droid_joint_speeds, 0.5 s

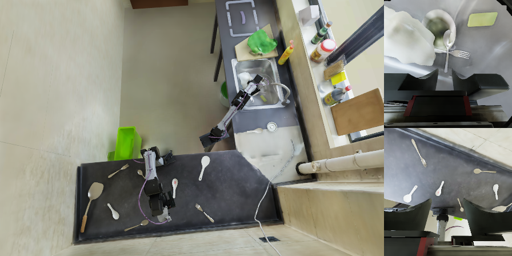R joints -12 85 111 -87 -5 -9, 273 -277 324, 50 -2 -87, -3 -100 0, 87. L joints 118 156 122 -37 6 22, -250 719 -93, -6 35 -94, 100 9 -3, 37. Camera 242 -78 1632, -23 11 -97, 42 91 0

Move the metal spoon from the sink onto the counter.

[0.00, 0.00, 0.00, 0.00, 0.00, 0.00, 0.00, -0.01, 0.00, -0.02, 0.02, -0.02, -0.01, 0.56]
